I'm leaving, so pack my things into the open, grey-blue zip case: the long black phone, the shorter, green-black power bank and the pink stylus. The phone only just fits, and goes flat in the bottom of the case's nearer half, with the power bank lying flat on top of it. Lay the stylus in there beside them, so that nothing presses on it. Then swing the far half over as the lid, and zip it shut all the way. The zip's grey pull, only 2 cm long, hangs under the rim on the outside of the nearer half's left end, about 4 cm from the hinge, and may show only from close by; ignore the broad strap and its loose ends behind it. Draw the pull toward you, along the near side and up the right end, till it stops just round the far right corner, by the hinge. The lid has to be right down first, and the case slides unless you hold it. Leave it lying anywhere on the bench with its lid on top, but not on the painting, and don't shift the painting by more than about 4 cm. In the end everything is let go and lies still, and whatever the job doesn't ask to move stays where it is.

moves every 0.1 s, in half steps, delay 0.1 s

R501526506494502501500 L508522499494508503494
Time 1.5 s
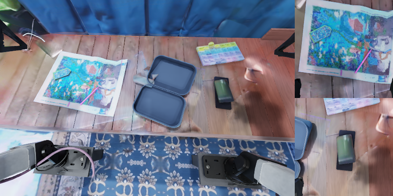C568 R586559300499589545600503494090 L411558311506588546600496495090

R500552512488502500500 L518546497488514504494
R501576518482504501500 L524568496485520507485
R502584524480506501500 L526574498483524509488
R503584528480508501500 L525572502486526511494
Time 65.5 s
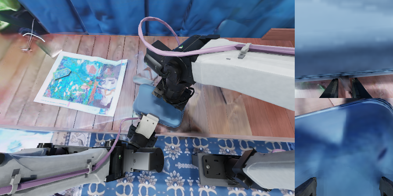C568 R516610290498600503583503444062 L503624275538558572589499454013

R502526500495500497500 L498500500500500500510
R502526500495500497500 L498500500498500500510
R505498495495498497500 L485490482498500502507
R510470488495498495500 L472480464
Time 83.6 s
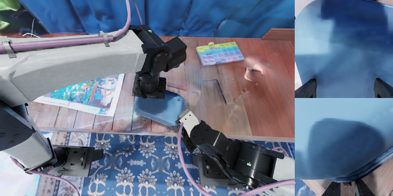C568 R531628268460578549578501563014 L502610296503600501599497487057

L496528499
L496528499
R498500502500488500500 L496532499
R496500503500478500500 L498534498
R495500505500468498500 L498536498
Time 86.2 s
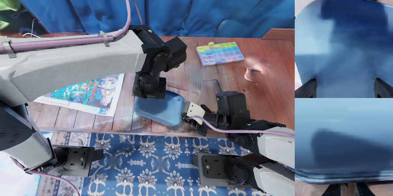C568 R536629277437573525537500593014 L502610296503600502599497487057

R497500496 L496528499
R497500496 L496528499
R497500496 L498528498
R497500496 L496528499
L496528499
L495528497
L497528496
R500500500499496506500 L498534498
R500500502502492510500 L496540499
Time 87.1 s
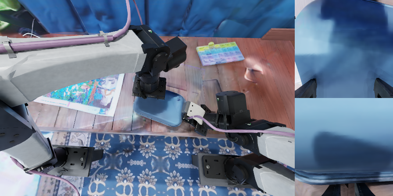C568 R536629277436573525537501593014 L502610296503600502599497487057

R501500506504492510500 L496546499
R502500510507492507500 L496552499
R503498516509494507500 L496552499
R506500521509496505500 L496550499
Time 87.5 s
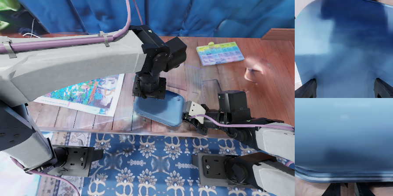C568 R536630277431569522534504594014 L502610296503600502599497487057

R509502529509498505500 L497550496
R511504533509500505500 L497550496
R514506534507498503500 L497550496
R516506534506494499500 L496550499
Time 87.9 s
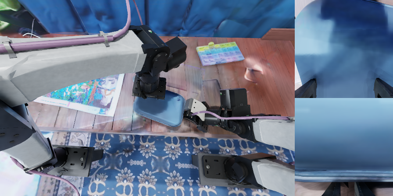C568 R537630281428566521533506594014 L502610296503600502599497487057

R515506532506490497500 L496544499
R514506524503488495500 L496538499
R511506516501484496500 L496532499
R508504509501480496500 L495526497
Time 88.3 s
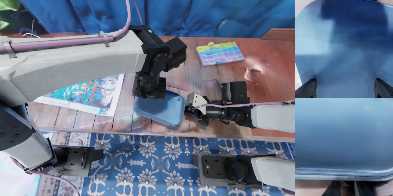C568 R539631286428567520530505595014 L502610296503600502599497487057

R505504507502484498500 L497528496
R503502508502488500500 L497528496
R503500508502494500500 L497528496
R502500510 L496528499
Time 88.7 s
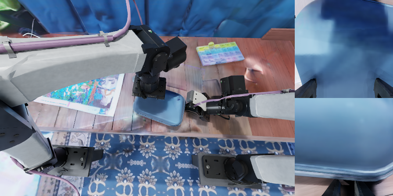C568 R540632289428568515524504597014 L502610297503600502599497487057

R501500506 L498528498
R501500504 L497528496
L497528496
L497528496
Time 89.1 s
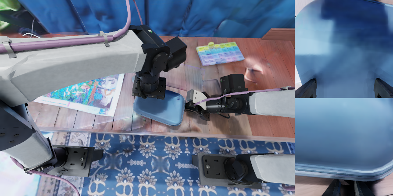C568 R540632289428568514523504597014 L502610297503600502599498487057

L497528496
L497528496
L497526496
L498526498
L498526498
L498526498
L497526496
L497526496
L497526496
R501498504 L497532496
R501498506502500502500 L498538498
R503500508502494502500 L498544498
R504500510500488500500 L497550496
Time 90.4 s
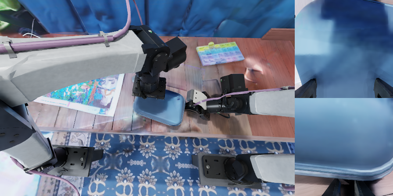C568 R540632290428567515523503597014 L502610297503600502599498487057

R502500510500484500500 L497550496
R501500504498480498500 L498548498
R497502496496478499500 L498546498
R497502492494478499500 L498548498
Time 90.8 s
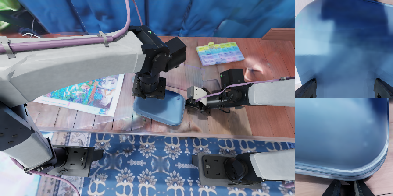C568 R541632294427568511516501599014 L502610297503600502599497487057

R496504490494478499500 L497548496
R496504490494478499500 L497548496
R498504488493476497500 L497548496
R498506488493476497500 L497548496
